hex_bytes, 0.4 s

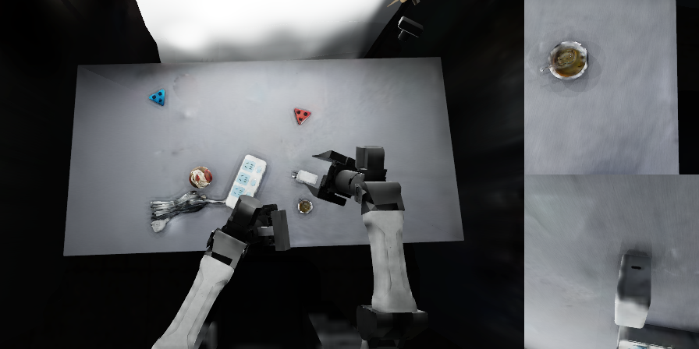R 132 800 132, -40 87 30, -33 17 -93, 74. L 1 862 -23, 58 81 10, 12 4 -99, 73. Camera 910, 0 99 15, 100 0 0

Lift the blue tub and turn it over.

79379F7F19638237060088097FB7F77F17FB80C001
